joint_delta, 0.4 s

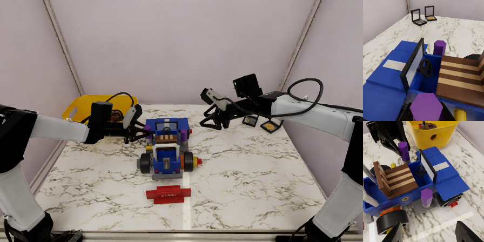R joints 29 98 79 -22 -34 -26, 365 -94 211, 28 79 -54, 94 -33 0, 56. L joints -20 102 53 19 47 22, 379 142 132, 32 -88 -35, -94 -35 0, 29. Camera -161 -1 647, 76 0 -65, 0 -100 1

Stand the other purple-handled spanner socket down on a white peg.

R500500500500500500501 L498522497528496496471
